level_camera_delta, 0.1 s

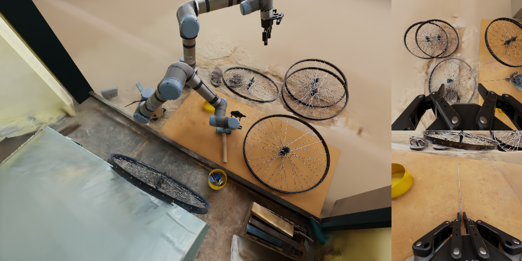R 297 1235 769, 18 86 47, 94 -1 -35, 12. L 513 813 1212, 31 94 -15, -44 0 -90, 87. Camera 1251, 0 86 51, 100 0 0

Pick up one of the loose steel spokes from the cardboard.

R500500500500500500489 L500500500
